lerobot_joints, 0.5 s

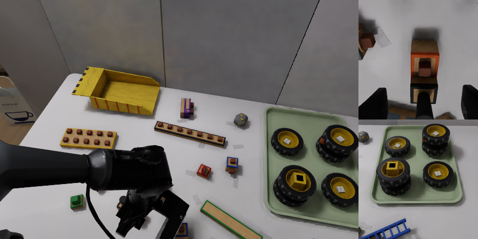R joints 6 0 -28 -4 61 3, 114 -308 258, 87 4 -48, 4 -100 0, 100. L joints -54 96 -54 13 61 42, 179 127 97, 7 23 -97, -97 24 -1, 58. Camera -20 -9 693, 61 14 -78, 22 -97 0
{"right_j1.pos": 5.6, "right_j2.pos": -0.3, "right_j3.pos": -27.7, "right_j4.pos": -4.3, "right_j5.pos": 60.5, "right_j6.pos": 3.1, "right_grip.pos": 100, "left_j1.pos": -54.5, "left_j2.pos": 96.1, "left_j3.pos": -53.7, "left_j4.pos": 12.7, "left_j5.pos": 60.9, "left_j6.pos": 42.3, "left_grip.pos": 58}

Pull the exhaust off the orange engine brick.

{"right_j1.pos": 5.6, "right_j2.pos": -0.3, "right_j3.pos": -27.7, "right_j4.pos": -4.3, "right_j5.pos": 60.5, "right_j6.pos": 3.1, "right_grip.pos": 100, "left_j1.pos": -54.8, "left_j2.pos": 98.8, "left_j3.pos": -52.7, "left_j4.pos": 13.4, "left_j5.pos": 58.4, "left_j6.pos": 43.0, "left_grip.pos": 58}
